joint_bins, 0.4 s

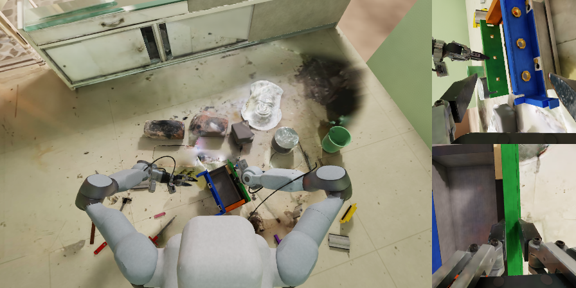R joints 14 50 -92 99 116 -22 36, 421 -141 160, 22 10 -97, 42 -91 0, 15. L joints -5 -45 99 -65 58 -35 -52, 385 116 202, -8 -90 -42, -6 43 -90, 85. Camera 46 15 1509, 41 -2 -91, 0 -100 2

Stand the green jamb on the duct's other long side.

124 129 127 127 124 134 127 0 128 128 128 128 128 128 128 216
